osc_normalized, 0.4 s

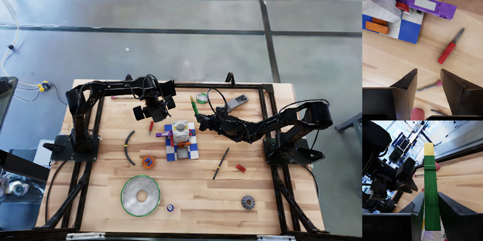R 117 -71 153, 57 78 -25, 44 -55 -71, 16. L 150 123 91, -1 -5 -100, -37 93 -4, 30. Camera -314 6 1024, 42 0 -91, 1 -100 1

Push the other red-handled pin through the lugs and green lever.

[0.000, 0.000, 0.000, 0.000, 0.000, 0.000, 1.00, 0.003, 0.075, -0.071, 0.039, 0.083, -0.410, 0.23]
